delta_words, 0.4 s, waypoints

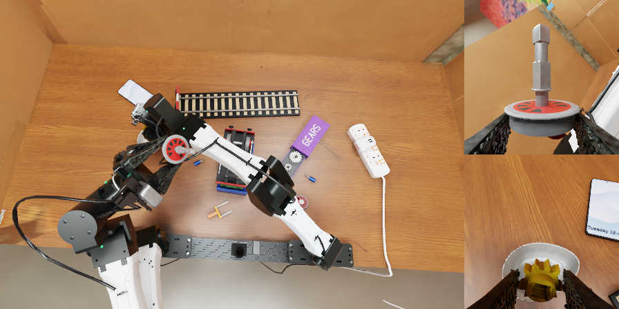R -260 768 335, -69 67 27, 37 1 93, 33. L -116 475 160, 79 -17 59, 52 70 -49, 47. Camera 901, 1 95 31, 100 -1 0

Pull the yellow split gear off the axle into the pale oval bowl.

R left 18 down 68 away 2 tipnear 1 tipright 2 close 18 L right 0 tipaway 0 close 17
